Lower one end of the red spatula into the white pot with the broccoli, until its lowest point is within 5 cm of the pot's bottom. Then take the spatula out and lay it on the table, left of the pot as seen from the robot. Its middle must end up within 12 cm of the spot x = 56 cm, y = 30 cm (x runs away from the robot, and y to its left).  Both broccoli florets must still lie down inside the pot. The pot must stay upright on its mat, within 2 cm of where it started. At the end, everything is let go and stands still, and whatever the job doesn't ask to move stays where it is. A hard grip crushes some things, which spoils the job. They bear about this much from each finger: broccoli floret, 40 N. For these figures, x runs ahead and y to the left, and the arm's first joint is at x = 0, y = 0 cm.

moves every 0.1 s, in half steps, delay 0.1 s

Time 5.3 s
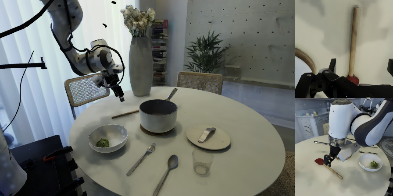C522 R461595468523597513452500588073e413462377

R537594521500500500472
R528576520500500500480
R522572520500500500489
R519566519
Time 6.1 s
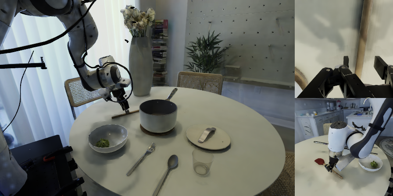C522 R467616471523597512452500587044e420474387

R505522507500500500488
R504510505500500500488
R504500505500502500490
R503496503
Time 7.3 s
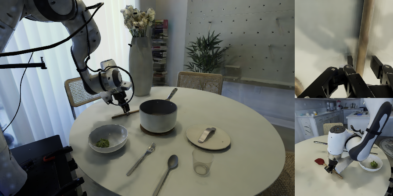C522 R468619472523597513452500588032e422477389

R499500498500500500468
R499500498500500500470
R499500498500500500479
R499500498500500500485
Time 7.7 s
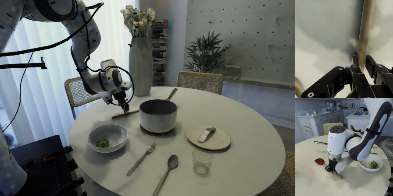C522 R468619472523597513452500588015e421476389

R499500498500500500485
R499500498500500500486
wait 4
R499470496
R499438496
R500394489499500503490
R498356482498500505490
R496332465494500508490
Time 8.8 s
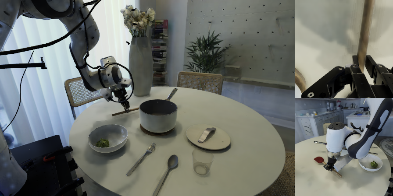C522 R469610473523597512454500589015e419472385

R495326451493500511490
R493330432493502515490
R492340422491502518490
R495352406489504523490
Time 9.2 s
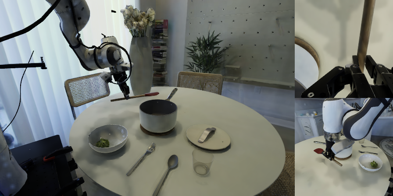C522 R470586468517598508457500590015e413461374

R495362396488504525490
R498376384488506532490
R501388375489508536490
R502414385491508535490
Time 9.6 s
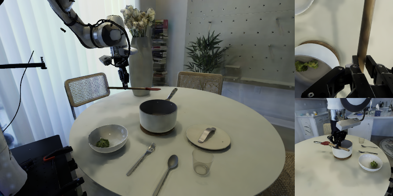C522 R470567452503600499463502593015e406453363

R505436405493506530490
R504456427496504525490
R502468446497502522490
R503476465500500517490
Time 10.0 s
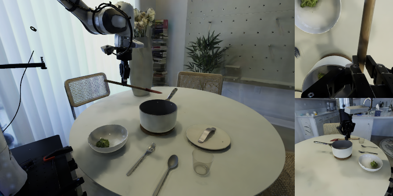C522 R471560437490599494468503595015e402451358

R503480473501500515490
R503482478502500512490
R504484480502500512490
R504484482504498511490
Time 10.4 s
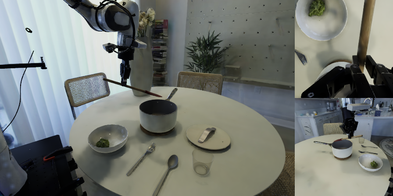C522 R471559433484598492470503595015e403451357

R505484483503498509490
R505484485505498509490
R505484485505498509490
R505484490505498509490
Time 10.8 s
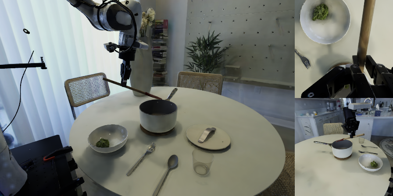C522 R471558430481598491471503596015e403451357

R504484494505498507490
R504486501506496504490
R503486503506496504490
R502488506506496504490
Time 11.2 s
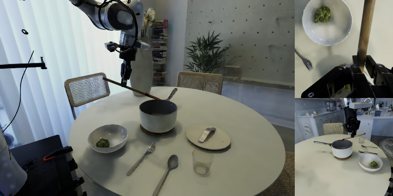C522 R472558428480597491472503596015e403451356

R504488505506496504490
R504490505505496502490
R503494503
hold
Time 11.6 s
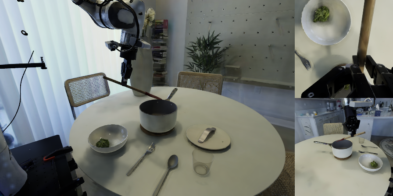C522 R472556429478597493470500596015e404451356

hold
hold
hold
hold
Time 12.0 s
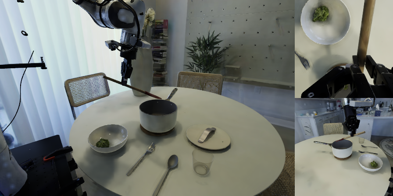C522 R472556429478597493470500595015e404451356

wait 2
R514522504497502510490
R526542508493502517490
R529542509493502517490
R538552517494500519490
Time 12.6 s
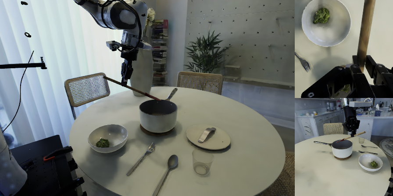C522 R473559429473596492470500596015e408452358

R540552518494500519490
R539548516494498519490
R539544514493498517490
R534534512494498513490
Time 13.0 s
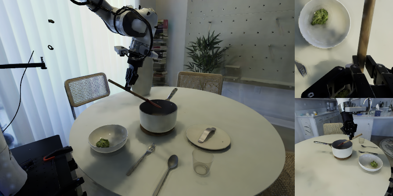C522 R476565430464593490471499596015e417457361

R531530510495498510490
R526524508494498508490
R523524507496498506490
R523524505496498506490
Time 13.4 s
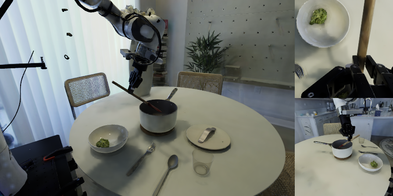C522 R479568431459591489471498596015e423462364

R522524503494498506490
R522524503494498506490
R520520502495498504490
R517518500
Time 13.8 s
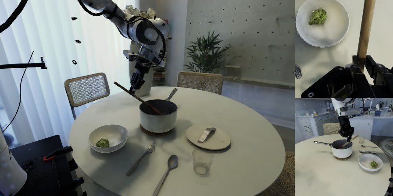C522 R480570432456589488471498596015e427464365

R515514499
R512510498
R511508496
R509510497
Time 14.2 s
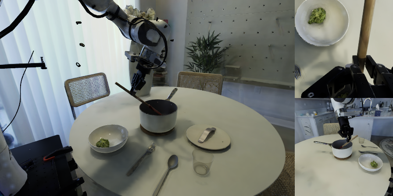C522 R481570432455589488471498596015e428466366

R509510497
R508510497
R504506499
hold
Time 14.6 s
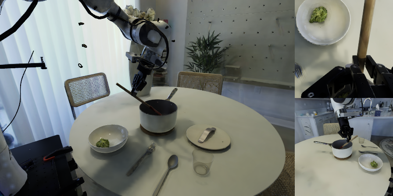C522 R482571432456589487470499596015e429466366

hold
hold
hold
hold
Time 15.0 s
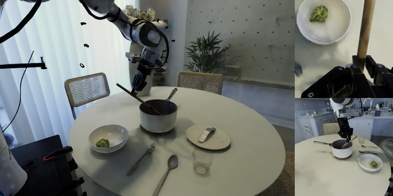C522 R482571432456589486470500595015e428466367

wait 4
R483466495503502490490
R470432492506502481490
R442404499510500467490
R419390509514500455490
R403424525515498452490
